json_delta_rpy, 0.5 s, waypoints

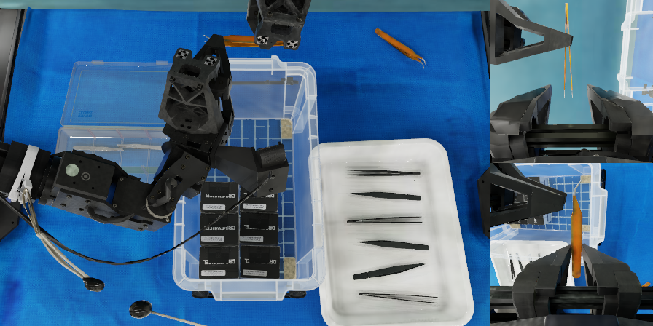R 155 -16 265, -21 17 -96, 98 -1 -21, 11. L 126 37 259, 93 -29 -21, -22 1 -97, 41. Camera -163 -2 766, 30 2 -95, 2 -100 -1

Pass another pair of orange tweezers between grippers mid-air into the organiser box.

{"right": {"position": {"x": -4.5, "y": 1.4, "z": 16.1}, "rotation": {"roll": 1.5, "pitch": -0.6, "yaw": 0.4}, "grip": 0.00}, "left": {"position": {"x": 24.1, "y": -7.5, "z": -1.1}, "rotation": {"roll": 0.3, "pitch": -0.4, "yaw": 0.2}, "grip": 0.00}}
